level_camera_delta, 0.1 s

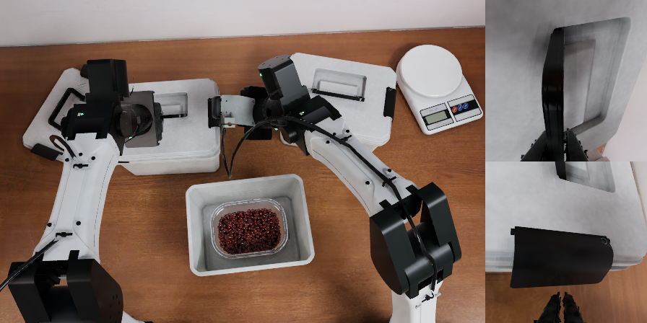R -54 764 374, -69 65 31, 3 -40 91, 0. L -199 737 358, 20 86 47, -5 -47 88, 7. Camera 913, -4 94 33, 100 4 0

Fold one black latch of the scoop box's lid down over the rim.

R495506499500500500500 L501503499500501500493
